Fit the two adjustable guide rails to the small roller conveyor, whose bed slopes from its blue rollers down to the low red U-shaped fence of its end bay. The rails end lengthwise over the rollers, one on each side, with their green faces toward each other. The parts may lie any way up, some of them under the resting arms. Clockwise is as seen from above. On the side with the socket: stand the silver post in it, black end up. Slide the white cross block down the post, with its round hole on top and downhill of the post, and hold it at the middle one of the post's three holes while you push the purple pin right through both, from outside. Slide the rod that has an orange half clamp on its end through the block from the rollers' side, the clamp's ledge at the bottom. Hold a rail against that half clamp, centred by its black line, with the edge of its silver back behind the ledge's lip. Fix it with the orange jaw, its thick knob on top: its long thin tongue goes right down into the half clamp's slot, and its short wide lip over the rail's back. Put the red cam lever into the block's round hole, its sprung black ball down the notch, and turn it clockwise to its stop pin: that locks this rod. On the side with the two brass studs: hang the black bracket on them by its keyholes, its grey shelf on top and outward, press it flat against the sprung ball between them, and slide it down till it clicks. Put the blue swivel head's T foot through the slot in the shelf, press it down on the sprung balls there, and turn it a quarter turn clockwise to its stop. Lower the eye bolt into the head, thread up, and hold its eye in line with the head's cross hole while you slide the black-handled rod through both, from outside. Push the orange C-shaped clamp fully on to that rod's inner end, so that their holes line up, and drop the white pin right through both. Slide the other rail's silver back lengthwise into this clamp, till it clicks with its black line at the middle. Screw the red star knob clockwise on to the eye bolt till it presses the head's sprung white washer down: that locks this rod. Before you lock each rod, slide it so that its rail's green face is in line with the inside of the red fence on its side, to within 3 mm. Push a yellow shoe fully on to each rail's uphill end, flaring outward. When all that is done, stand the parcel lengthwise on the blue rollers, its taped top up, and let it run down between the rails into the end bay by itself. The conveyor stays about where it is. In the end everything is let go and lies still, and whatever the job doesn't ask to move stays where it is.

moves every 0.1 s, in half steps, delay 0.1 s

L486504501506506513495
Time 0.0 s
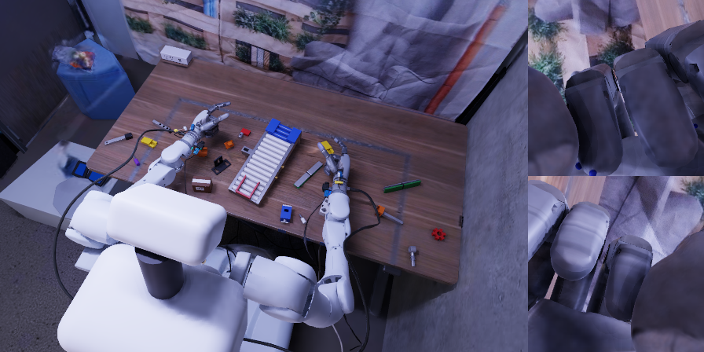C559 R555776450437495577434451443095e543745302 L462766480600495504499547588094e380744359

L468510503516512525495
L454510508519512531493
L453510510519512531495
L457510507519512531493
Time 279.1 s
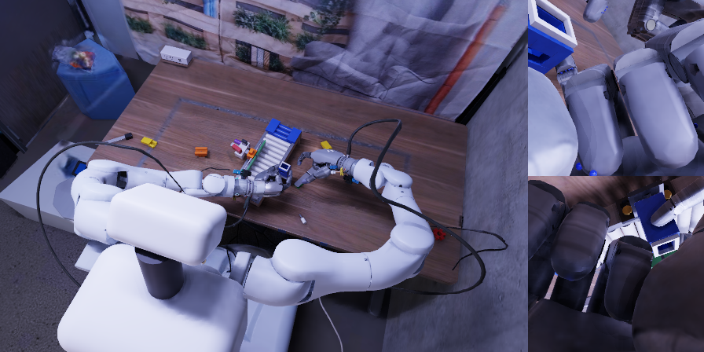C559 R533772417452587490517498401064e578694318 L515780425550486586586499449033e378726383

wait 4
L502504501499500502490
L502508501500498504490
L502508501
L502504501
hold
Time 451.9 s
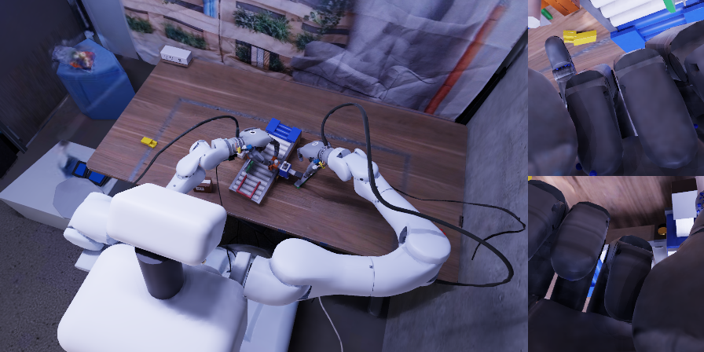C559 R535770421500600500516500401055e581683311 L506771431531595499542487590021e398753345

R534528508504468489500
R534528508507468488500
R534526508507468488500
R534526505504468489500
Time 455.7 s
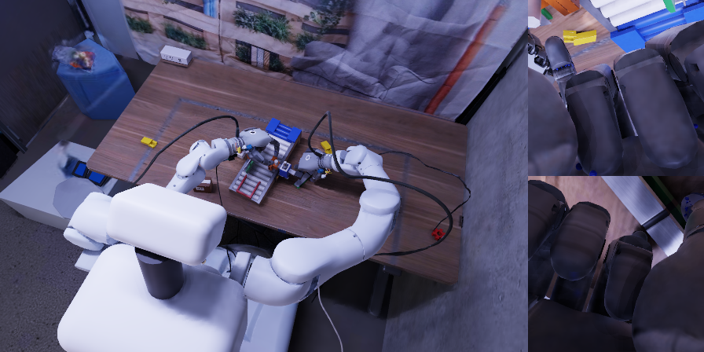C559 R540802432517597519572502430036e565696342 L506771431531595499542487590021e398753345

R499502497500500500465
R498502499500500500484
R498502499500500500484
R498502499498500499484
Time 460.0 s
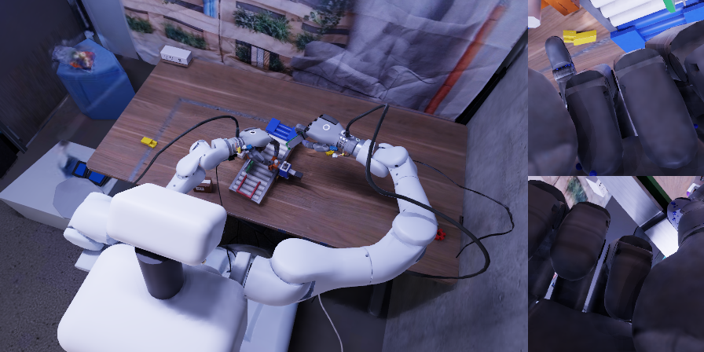C559 R529743434461581545547559434019e578688323 L506771431531595499542487590021e398753345

R468526479510504531490
R478522485505502519490
R479516488504500516490
R480512491506500517490e489544496
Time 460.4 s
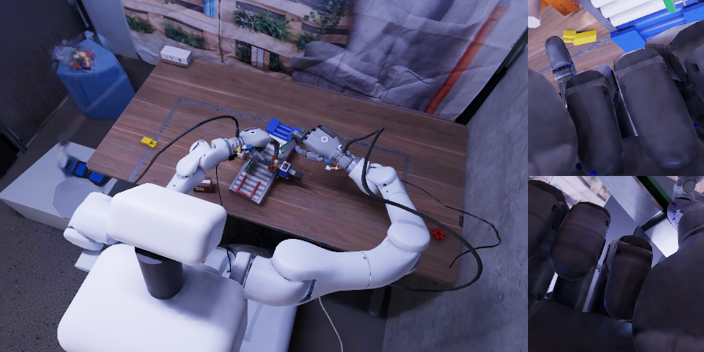C559 R523746431446566552531573439019e577696320 L506771431531595499542487590021e398753345

R483518490504502516490e488548493
R486514492504502516490
R491508495504502509490
R490508497504502509490
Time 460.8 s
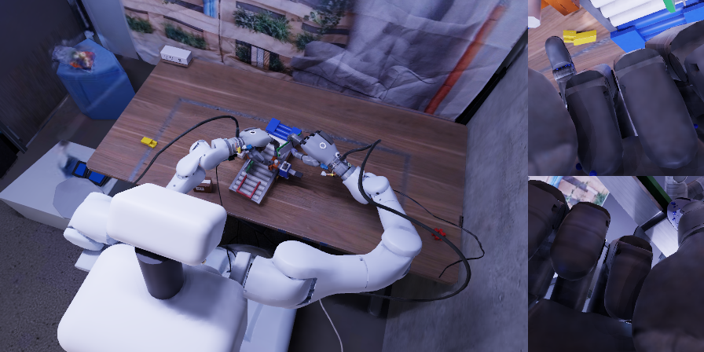C559 R520748429440558555523578442019e575703319 L506771431531595499542487590021e398753345

R489506496505500512490
R485512494505500512490e484542496
R491512495503500506490e488536489
R499504497
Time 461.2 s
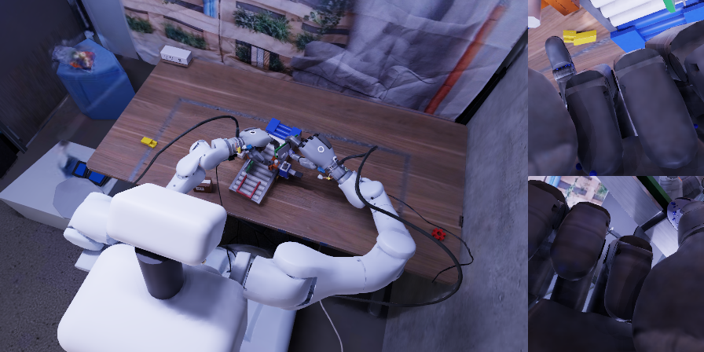C559 R517749428436552557517581445019e573708319 L506771431531595499542487590021e398753345

hold
hold
hold
hold
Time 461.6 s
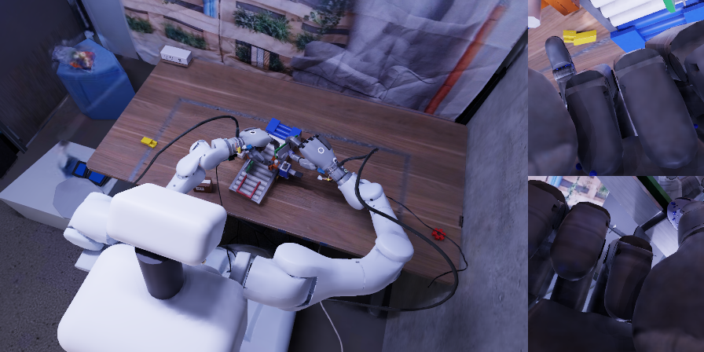C559 R518749428436551558516582445019e572710319 L506771431531595499542487590021e398752345

L500478500507502499500
L498456499514506499500
L497432498521512500505
L494420499525514500505
L494412499526514499505
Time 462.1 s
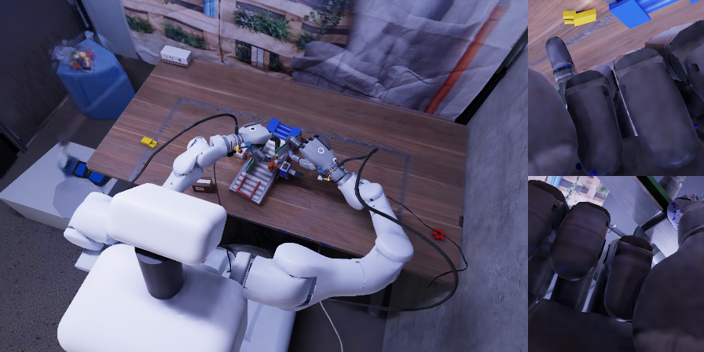C559 R518749428436551557516582445019e572710319 L506764430532595505546480587023e396752346

L494416499526514499500
L494420499528514500500
L494420499531516499500
L494422499532518500500
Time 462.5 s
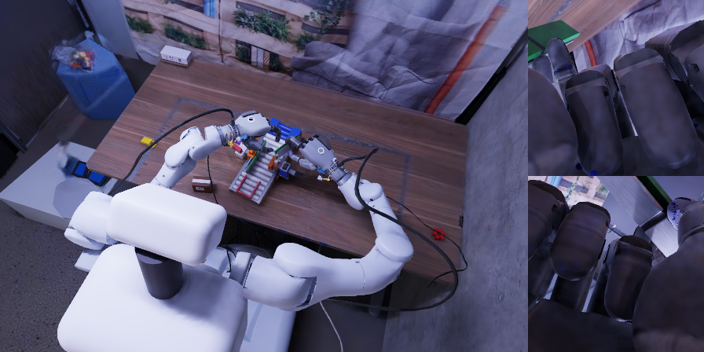C559 R518749428436551557516582445019e572710319 L505745429534592520555463575027e392750352

L493426501532520500500
L493434501532522500500e462470550
L491444500532522500500e461468549
L490464501533524503500
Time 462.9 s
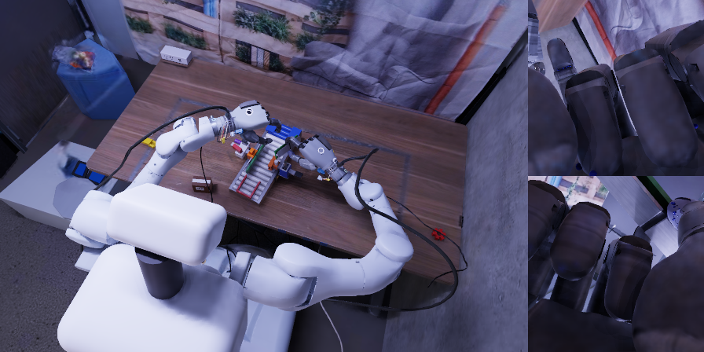C559 R518749428436551557516582445019e572710319 L505731428540585534564448556027e387746360

L490476501531524502500
L489484503529524502500
L490488501528526504500
L490494501528528507500
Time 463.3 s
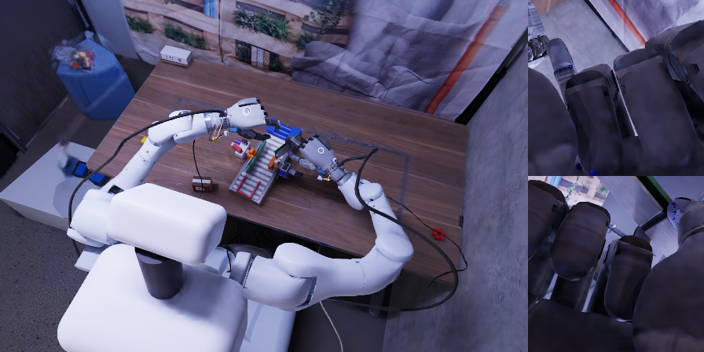C559 R518749428436551557516582445019e572710319 L504726426546578543571439535027e381740366

L492498502527528506500
L493506501524528507500
L491512500523530508500
L492518498522532510500
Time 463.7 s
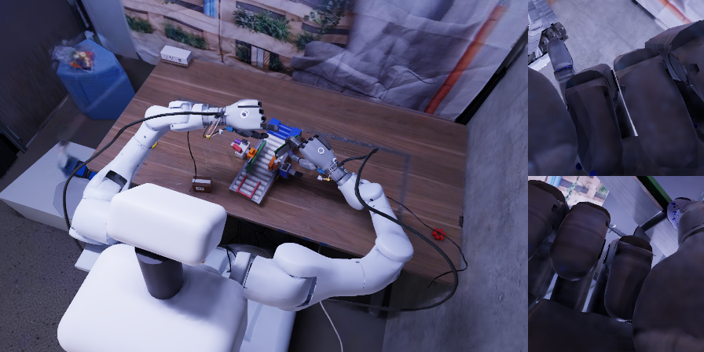C559 R518749428436551557516582445019e572710319 L502726425553571546578438504027e379733376

L492522498519532511500
L493528496515530513500
L495530497511526513500
L497522498508520509500e493450540
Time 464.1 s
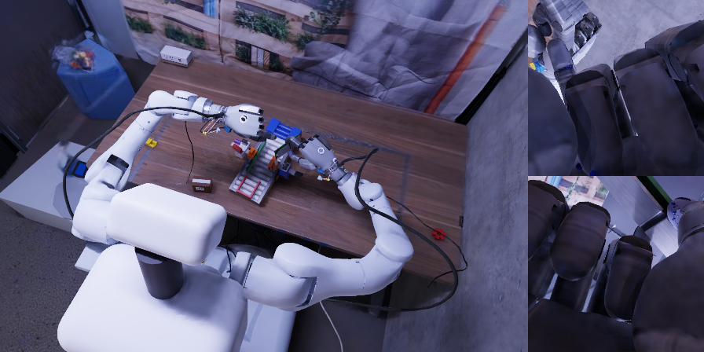C559 R518749428436551557516582445019e572710319 L501731424558569543581445479027e381725385

L497518498505516507500e487452532
L492524502504512509500
L495524501502510508500
L498516499503508506500
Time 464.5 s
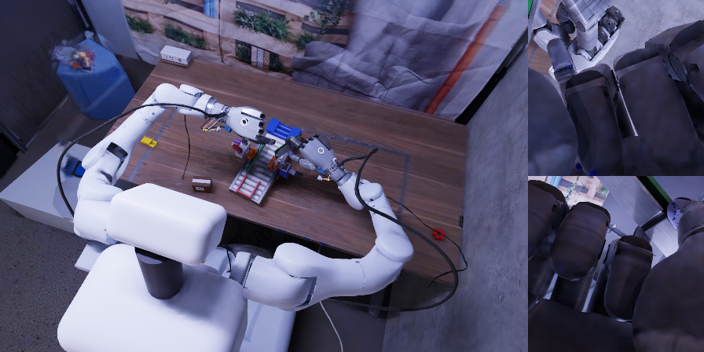C559 R518749428436551557516582445019e572710319 L500735424559571539581450469027e381718391

L498514499501508505500e493468517
L498514496502510504500e490464517
L493518501503508506500
L496512500
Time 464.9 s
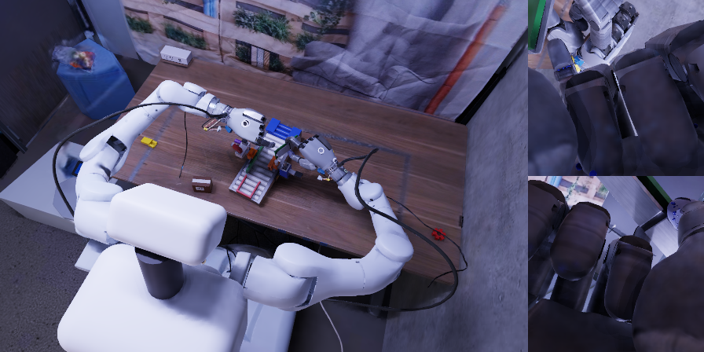C559 R518749428436551557516582445019e572710319 L500738423559572537580453463027e381714393

L497504501
hold
hold
hold
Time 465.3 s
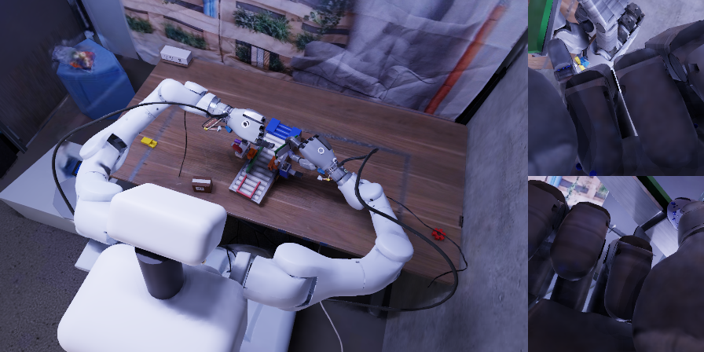C559 R518749428436551557516582445019e572710319 L500738423559572536580454462027e381713394

L509506496
L521510491502498501500
L532514488503498502500
L537514484502500504500e514498508
L536516489e515494511
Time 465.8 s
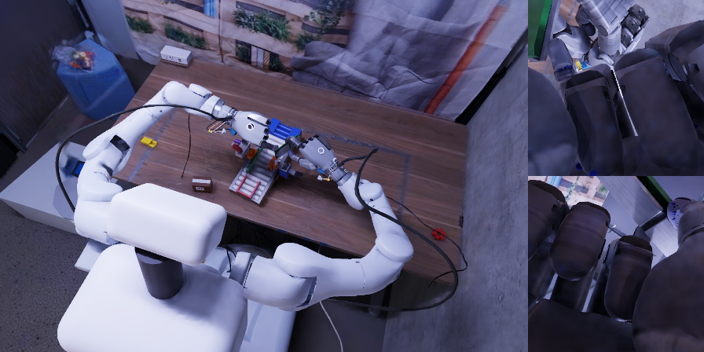C559 R518749428436551557516582445019e572710319 L504741422557573538581456462027e383714394

L529516494
L522514498
L515512502
L513510505
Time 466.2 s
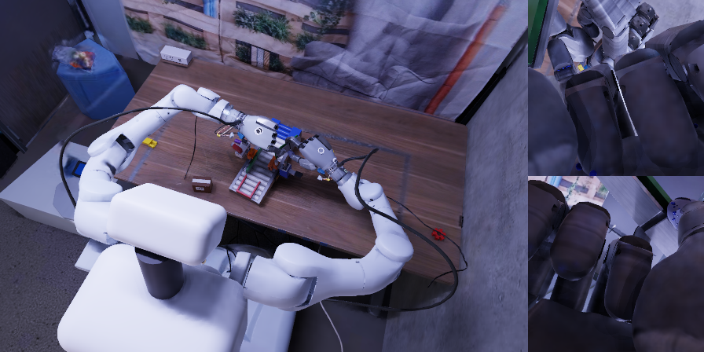C559 R518749428436551557516582445019e572710319 L509743421556573538582457462027e386713396

L510510506
L508506502
L508506502
L509508505
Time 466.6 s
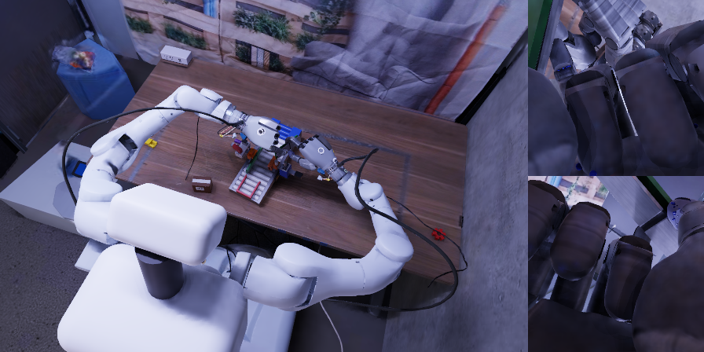C559 R518749428436551557516582445019e572710319 L510745422556573538582457462027e387714396

L507506504e498494503
L506504501e498494503
L502504504
L501504503
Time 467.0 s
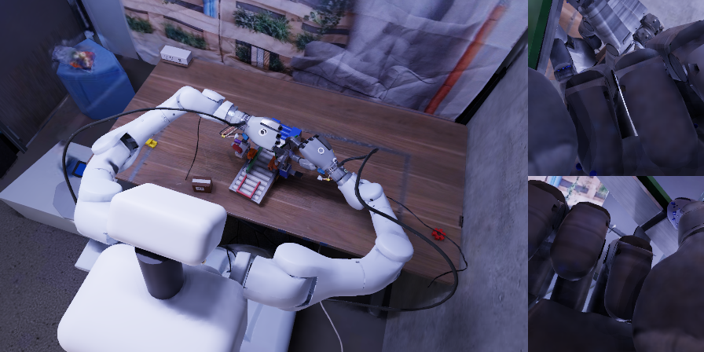C559 R518749428436551557516582445019e572710319 L512746422557573538582457462027e388713397

hold
L500500500502498501471
L500500500502498501471
L500500500500500500489
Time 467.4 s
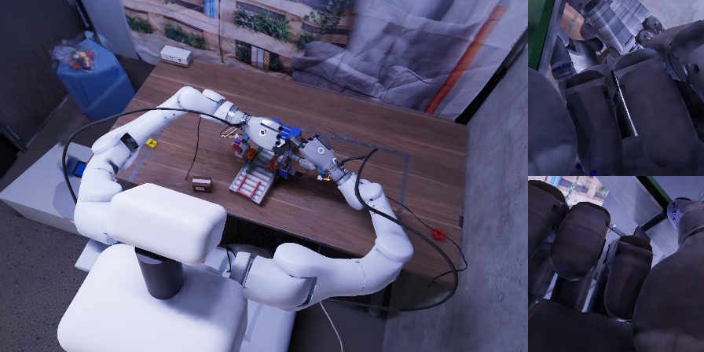C559 R517749428436551557516582445019e572710319 L512747423556573539582458462014e388713397

L500500500500500500489
L499500502500500500489
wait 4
R500502500500502500519
R500502500500502500519
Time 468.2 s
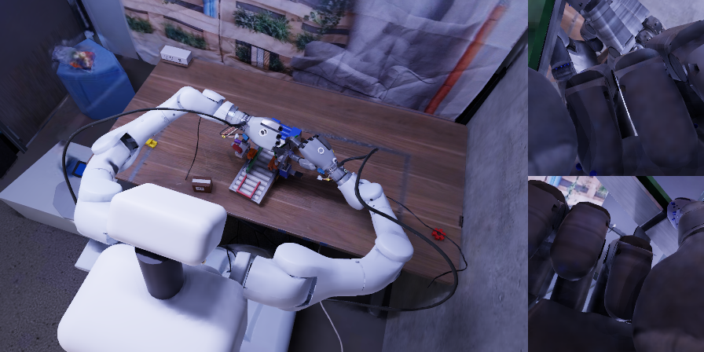C559 R517749428436551558516582445019e572710319 L512747423556573539582458462014e388713397

R500500500498500499514
hold
hold
hold
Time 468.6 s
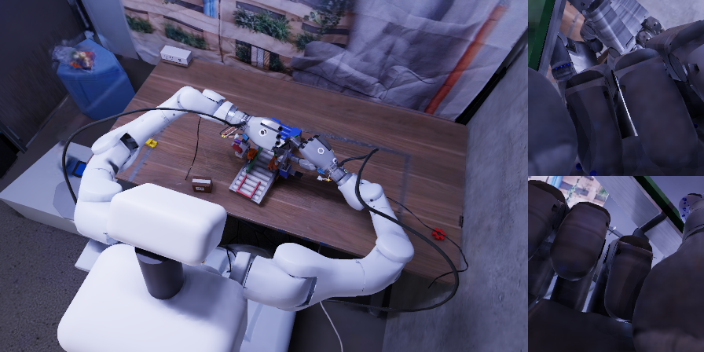C559 R518750428437552557516581444032e572710318 L512747423556573539582458462014e388713397

hold
R502496497
R506494494
R513490489
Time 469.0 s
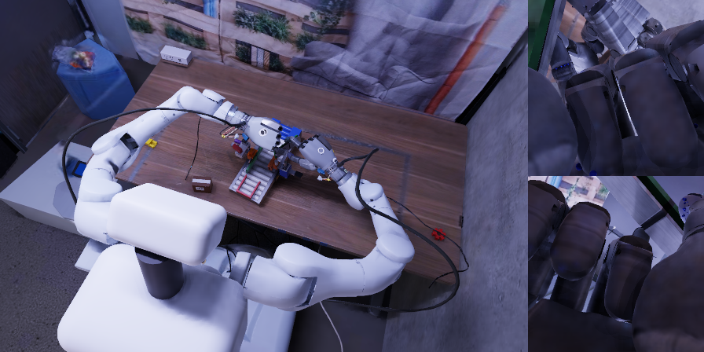C559 R518749428436552557516581444032e572710318 L512747423556573539582458462014e388713397

R518486485e503506479
R523480481e505506471
R526478478
R518488485
